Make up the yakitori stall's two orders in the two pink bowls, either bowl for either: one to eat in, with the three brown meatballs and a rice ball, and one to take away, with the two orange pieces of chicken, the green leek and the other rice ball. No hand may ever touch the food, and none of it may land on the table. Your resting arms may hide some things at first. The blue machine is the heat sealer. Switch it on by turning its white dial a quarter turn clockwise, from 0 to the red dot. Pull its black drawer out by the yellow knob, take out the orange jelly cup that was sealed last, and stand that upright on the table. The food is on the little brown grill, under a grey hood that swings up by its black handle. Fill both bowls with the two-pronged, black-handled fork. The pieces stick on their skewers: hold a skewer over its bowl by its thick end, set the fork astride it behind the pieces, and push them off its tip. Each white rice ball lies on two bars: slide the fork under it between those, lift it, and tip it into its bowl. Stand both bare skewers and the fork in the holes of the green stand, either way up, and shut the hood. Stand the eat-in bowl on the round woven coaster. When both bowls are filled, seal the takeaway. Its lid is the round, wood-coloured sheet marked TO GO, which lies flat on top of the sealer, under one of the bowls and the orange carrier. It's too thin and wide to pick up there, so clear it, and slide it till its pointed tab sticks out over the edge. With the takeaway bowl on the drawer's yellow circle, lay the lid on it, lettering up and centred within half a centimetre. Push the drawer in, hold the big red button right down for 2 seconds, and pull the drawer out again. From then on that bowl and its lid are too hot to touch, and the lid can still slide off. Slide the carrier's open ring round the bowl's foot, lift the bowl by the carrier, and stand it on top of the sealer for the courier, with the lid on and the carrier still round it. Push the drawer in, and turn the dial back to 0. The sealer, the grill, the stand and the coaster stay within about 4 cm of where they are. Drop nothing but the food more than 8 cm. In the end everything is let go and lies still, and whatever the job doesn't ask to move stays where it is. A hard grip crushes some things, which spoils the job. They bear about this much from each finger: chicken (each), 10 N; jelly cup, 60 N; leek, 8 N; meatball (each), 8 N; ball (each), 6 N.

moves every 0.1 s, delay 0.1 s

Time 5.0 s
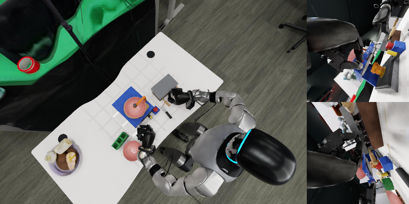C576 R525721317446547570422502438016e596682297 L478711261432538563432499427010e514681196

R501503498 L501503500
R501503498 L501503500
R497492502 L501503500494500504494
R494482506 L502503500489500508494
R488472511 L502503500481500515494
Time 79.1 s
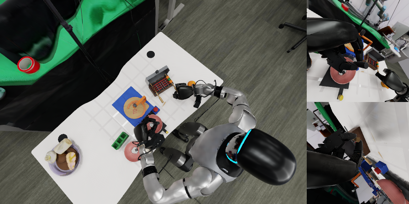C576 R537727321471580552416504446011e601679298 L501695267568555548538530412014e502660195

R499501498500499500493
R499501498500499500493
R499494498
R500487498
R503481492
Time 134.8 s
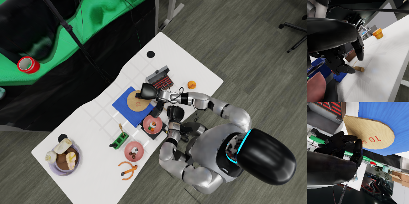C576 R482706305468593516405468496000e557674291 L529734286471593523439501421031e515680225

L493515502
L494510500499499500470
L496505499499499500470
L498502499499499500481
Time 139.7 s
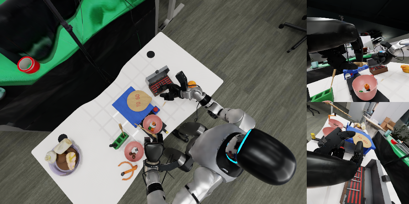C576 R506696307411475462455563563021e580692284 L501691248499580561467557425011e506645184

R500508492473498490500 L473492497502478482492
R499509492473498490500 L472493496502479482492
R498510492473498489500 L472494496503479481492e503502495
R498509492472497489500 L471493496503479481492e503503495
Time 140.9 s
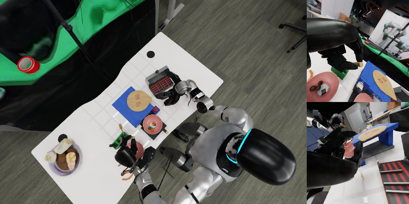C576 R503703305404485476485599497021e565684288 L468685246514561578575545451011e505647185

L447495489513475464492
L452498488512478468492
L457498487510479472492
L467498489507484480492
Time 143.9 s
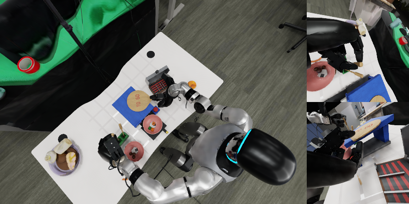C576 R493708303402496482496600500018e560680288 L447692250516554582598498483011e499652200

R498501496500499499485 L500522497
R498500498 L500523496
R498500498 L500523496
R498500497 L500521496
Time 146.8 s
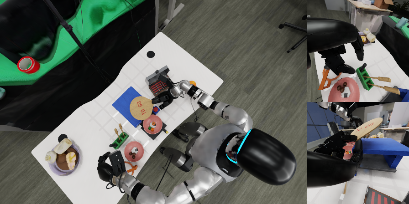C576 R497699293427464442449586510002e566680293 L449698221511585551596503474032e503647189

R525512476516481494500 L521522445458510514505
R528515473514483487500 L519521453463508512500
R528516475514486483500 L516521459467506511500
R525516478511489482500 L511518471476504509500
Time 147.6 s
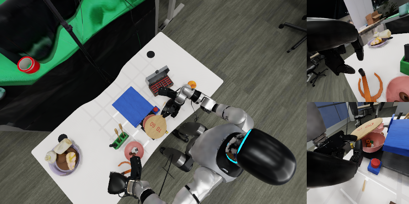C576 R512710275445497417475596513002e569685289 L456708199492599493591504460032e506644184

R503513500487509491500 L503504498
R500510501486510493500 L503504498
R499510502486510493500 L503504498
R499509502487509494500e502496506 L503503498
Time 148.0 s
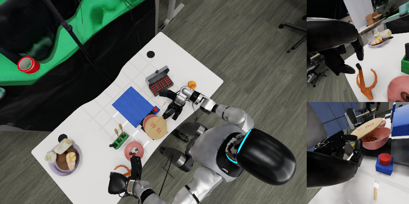C576 R513714275438492422485599502002e569685289 L456709199492599493592504460032e506644184

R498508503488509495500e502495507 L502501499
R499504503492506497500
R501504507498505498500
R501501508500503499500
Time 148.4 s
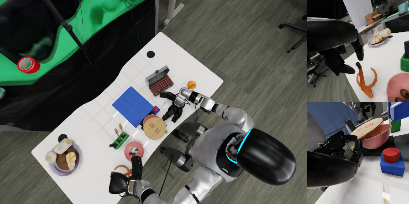C576 R512716273432485428489599490002e569685290 L457709199493599492591503459032e506644184

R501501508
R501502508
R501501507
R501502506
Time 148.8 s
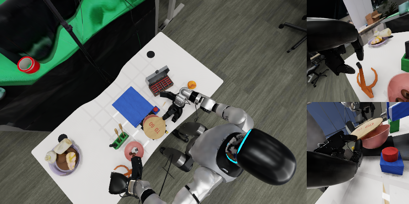C576 R512716274431485429489599490002e569684290 L457709199493599492591503460032e506644184

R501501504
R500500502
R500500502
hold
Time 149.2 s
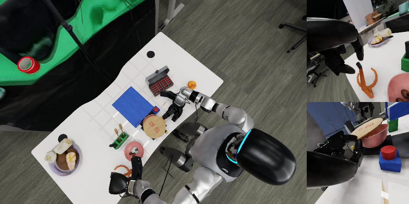C576 R512717275431486429490599490002e569684290 L457709199493599492591503460033e506644184

hold
R499501503502500499500 L492499496497500499500
R498501505504500497500 L484498491494500498500
R497502506506500496500 L481499488494500500500
R496500506505501496500 L484500488495500502500
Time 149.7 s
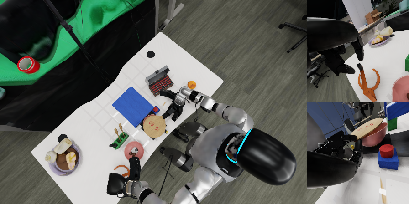C576 R512718277430492429493600495002e568683291 L453709196494599487591500460033e506645185

R495499505504500497500 L491501492497500502500
R493499504503500498500 L496501495
R493500502 L499501498
R494504502 L500501498
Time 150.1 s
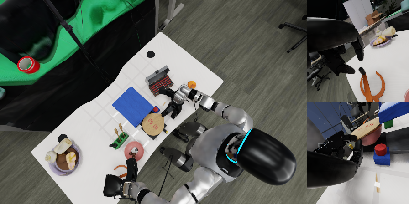C576 R510717279429497429496600500002e566681292 L451709195492599486591501459033e505646186

R497505500 L500501499
R500508500
R501506500e498495504
R500503501
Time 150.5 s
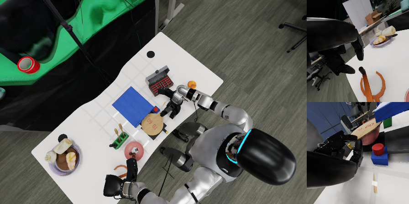C576 R509719279430497429496600499002e564680292 L451709195492599485591501459033e505646186

R499500500500500500528
R500500499500500500528
R500500499500500500522
R500499499499500500515
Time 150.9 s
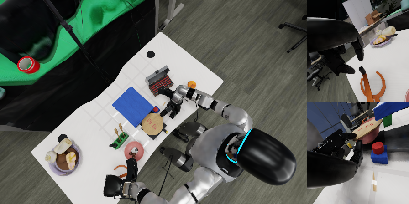C576 R509719280430498429496600500016e564679293 L451709194493599485591501459033e505646186

R500500500500500500511
R500500500500500500509
R499499500500499500507
R499499500500499500506
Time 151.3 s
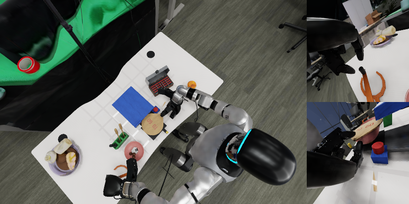C576 R509719279430497429496600499021e564679293 L451709194492599485591501459033e505646186

R500501500500500500506
R502502499500500499505
R501501500500500500505
R499499500500500501505
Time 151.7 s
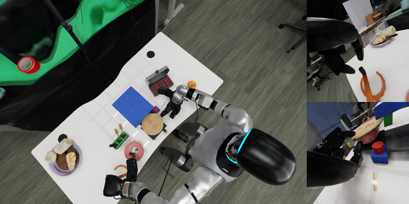C576 R510719280430498429497600500022e564679293 L451709195492599485591501459033e505646186

R499499499499500501505
R500500500501500500505
R500500500501500499505
R499499500500500500505
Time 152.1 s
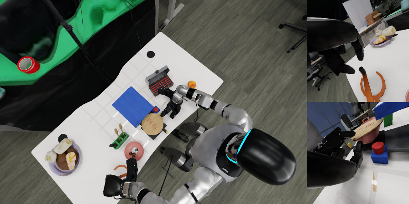C576 R509719280430498429497600501022e564679293 L451709195492599485591501459033e505646186

R499499500499500500505
R500500499499500500505
R501502499500500499505
R501501499500500500505
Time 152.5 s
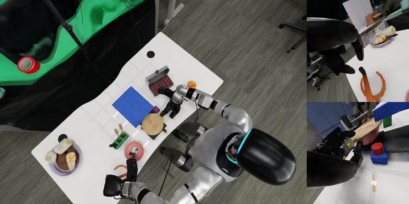C576 R509719280430498429497600500022e564678293 L451709195492599485591501459033e505646186

R500499499500500501505
R499499499499500501505
R499499500499500500505
R500501501500500499505
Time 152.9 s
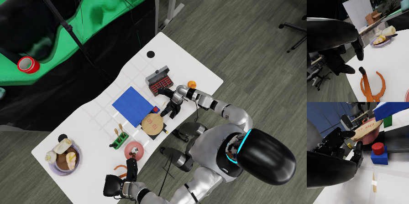C576 R509719280430496429496600499022e564679293 L451709195492599485591501459033e505646186

R501502500501499499505
R500501499501499500505
R500500499501500500505
R499499500500500500505
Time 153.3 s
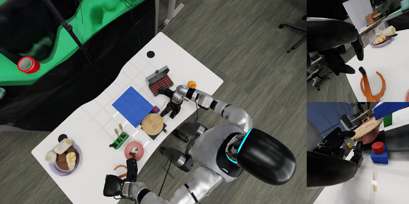C576 R510720280430499428497600501022e564678293 L451709195492599485591501459033e505646186

R499498499499500501505
R500499500499500501505
R501501499500500500505
R501501500500500500505
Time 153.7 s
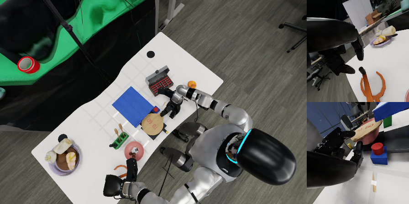C576 R509719279430497429496600500022e564678293 L451709195492599485591501459033e505646186

R500501500500500499505
R500499500500500500505
R500500500500500500505
R499499499500500501505
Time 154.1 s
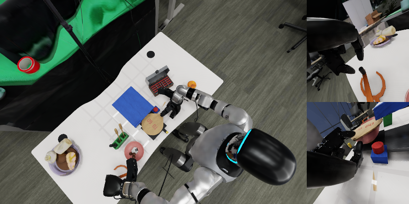C576 R510719279430498428497600500022e564678293 L451709195492599485591501459033e505646186

R499499500499501500505
R499500500500500500505
R500500500500500500505
R500500500500500500505
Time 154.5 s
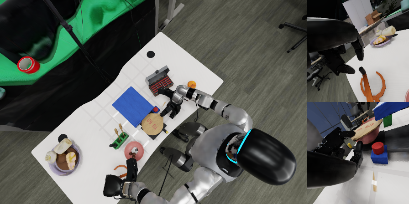C576 R509719280430497429496600499022e564679293 L451709195492599485591501459033e505646186

R500501500501500500505
R500500500500500500505
R500500500500500500505
R500500500500500500505
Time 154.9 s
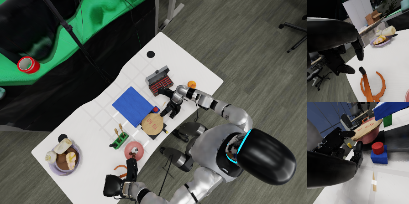C576 R509719280430497429496600500022e564678293 L451709195492599485591501459033e504647186

R507500506500500500505 L500510498
R513500513500500500505 L499520496
R516500516501499501515 L498524495
R518502519504498501515 L496520494
R514503513511493507512 L496510496501499501466
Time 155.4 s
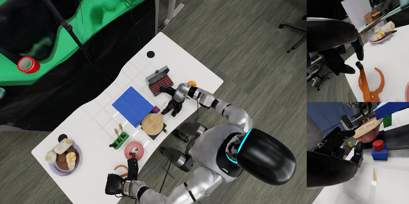C576 R512718283430496429495600500026e567678295 L451716194493599484591499459033e504651188

R511502510518489513509 L497503496500499501466
R507501507526484519507 L499499497500499501477
R505499506530482522506 L501500498500499500488
R503498504532480523506 L501500498500499500489
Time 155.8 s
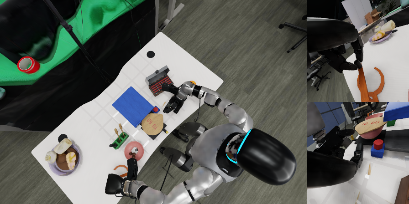C576 R516719286443503418473594522031e574679298 L450718194493599485591500459015e503653189

R503497504533479524506 L501500498500500500489
R502496504533479525505 L500492498
R502495505533479525505 L500484499
R501493506533480525505 L501481501
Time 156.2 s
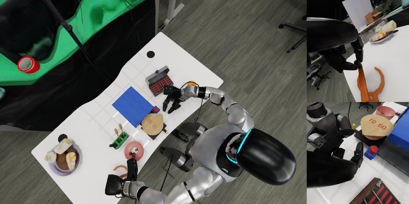C576 R518718286462521410441569541031e581679300 L450715193492599485592502460015e504651188

R501492508534480526505 L502484502
R501490508534480526505 L503492501
R501489509534480526505 L502497500
R501488508534480525505
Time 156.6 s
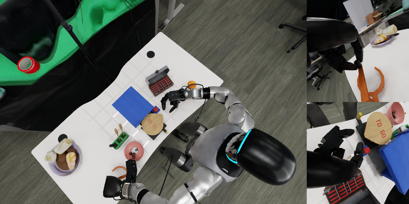C576 R518715287473545415415530543032e587678302 L450711193492599485592501460015e505647186

R501488507535480524505
R501489505535479524505
R501490504535479523505
R502492501535478522505
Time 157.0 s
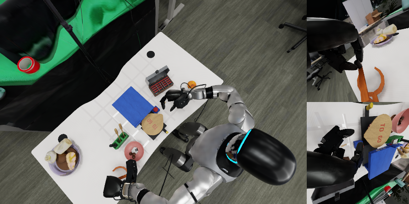C576 R518712288476565428404494527032e589676303 L450711193493599485591501460015e505647186

R502494500535477520505
R502496497535476520505
R503498495535475519505
R505502492534474517505
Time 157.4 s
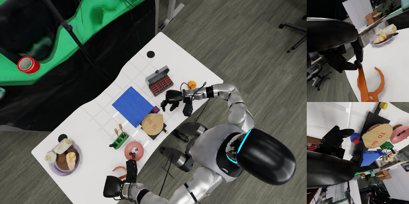C576 R519711285474585454408464486032e589674304 L450711193493599485591501459015e505647186

R506503491534474516505
R507505487533473516505
R508506484532472516505
R507508481531471516505
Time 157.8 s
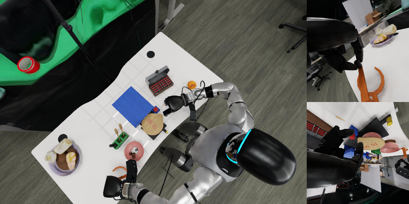C576 R521712279467592479428461443032e588672305 L450711193493599485591501459015e505647186

R508509479530471516505
R507511474530470517505
R505511467528470518505e494511494
R503513463528471520505e493516490
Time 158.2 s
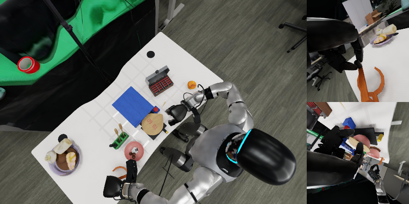C576 R524716273456590495457475414032e586672305 L450711193493599485591501459015e505647186

R503515463528472521505
R502514467525477520505
R502515469521481519500
R502512476515487515500
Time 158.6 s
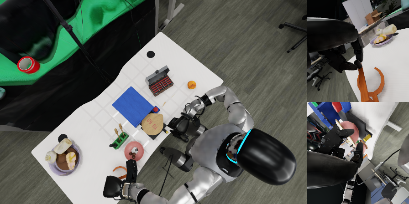C576 R525722260435576505493501400032e583678301 L450711193493599485591501459014e505647186

R501509483512491512500
R501505491507496506500e492500499
R500502494502498503500e493498501
R501501496
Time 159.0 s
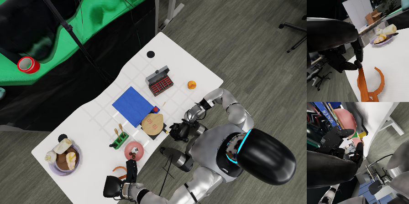C576 R525724256427568507501512401032e581679300 L450711193493599485591501459014e505647186

R501501497
R500499497
R500499497
R500499497
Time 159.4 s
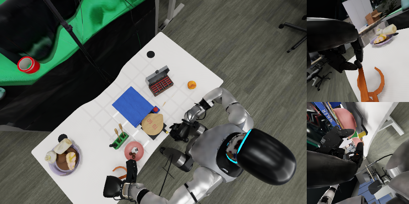C576 R525724256427568507501511401032e581679300 L450711193493599485591501459014e505647186

R500500498
hold
hold
hold
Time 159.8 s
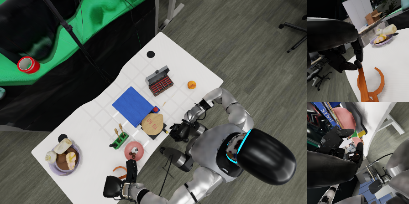C576 R525724255427568507501510401032e580680299 L450711193493599485591501459014e505647186

hold
R492505499500499501500
R485511497
R482515499
R483515504501500500500e479500493
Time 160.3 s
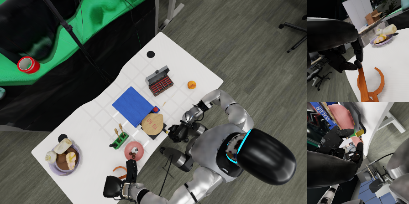C576 R522727253427568504502508400032e577681298 L450711193493599485591501459014e505647186

R489510506502500500466e485497498
R496506504501500500466
R502504502500500499479
R501502500500499499491
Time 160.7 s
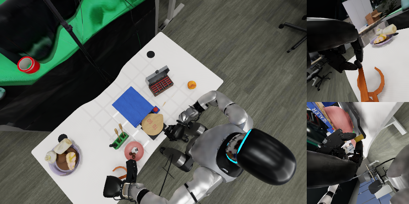C576 R518729255426567505502510400013e574681296 L450711193493599485591501459014e505647186

R501502500500499499491
R501502500500500499491
R493502507501503500491
R485502515501506500491
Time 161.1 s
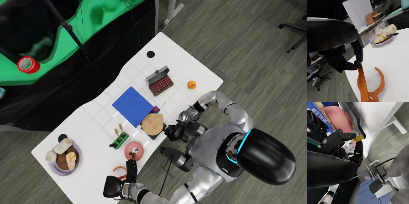C576 R518729255426567505502509400013e573681296 L450711193493599485591501459014e505647186

R477502523501510500490
R473501526500512500490
R471501528500513501490e483494497
R471502529500512501491e482494495
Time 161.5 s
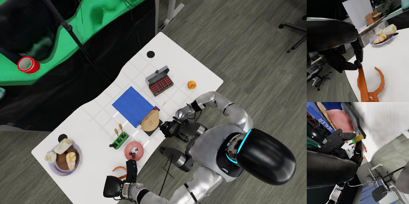C576 R509729263426566514490509401013e570681295 L450711193493599485591501459014e505647186

R472502529500512501491
R472501529500513501491
R474501527501512500491
R476501526501511500491
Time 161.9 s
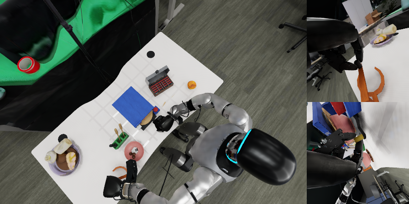C576 R499729272427564524476509403013e564680292 L450711193493599485591501459014e505647186

R482501520501508500491
R487501516500506500491
R491501511500505500491
R492501510500504499491
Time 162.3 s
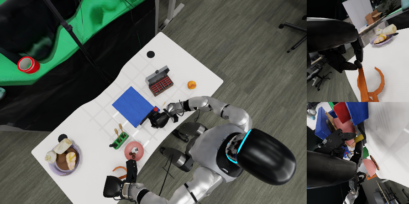C576 R494730277428563529469508405012e560680288 L450711193493599485591501459014e505647186

R496501507501503499491
R498501505
R500501502501501499526
R500501503501500499526
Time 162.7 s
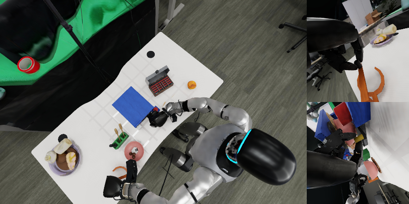C576 R493730278429563531467508406013e559680287 L450711193493599485591501459014e505647186

R500501502501500499519
R499499502501500500514
R498498502501500500510
R499498501500500500508
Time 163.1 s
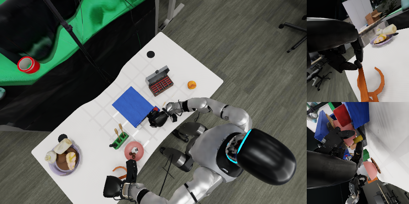C576 R493730278430564531467509406026e559680287 L450711193493599485591501459014e505647186

R499499501500500500506
R500499501500500500506
R500500502500500500505
R500499501500500500505
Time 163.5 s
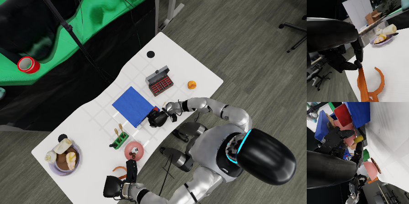C576 R493730278430564530467509406028e559680287 L450711193493599485591500459014e505647186

R500500502501501500505
R500500500500500500505
R500500502500500500505
R500500502500500500505
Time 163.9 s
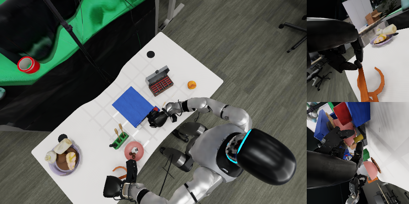C576 R493730278430564531467509406028e559680287 L450711193493599485591500459014e505647186

R500500501500500500505
R500500501500500500505
R500500500500500500505
R504496498500500500505
R508493496500500500505
R510490494500500501505
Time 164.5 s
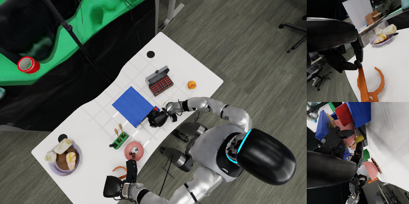C576 R493729278430564531467509406028e560679288 L450711193493599485591500459014e505647186

R511491495500500500505
R511491496499501500505
R511491497499501500505
R511491499498502499505
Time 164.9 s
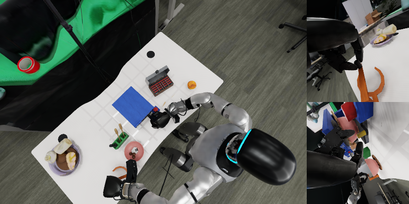C576 R497725276430565531466508406028e564678294 L450711193493599485591500459014e505647186

R510490502497503499505
R510490504496504499540
R510490505495505499540
R509490508495506499540
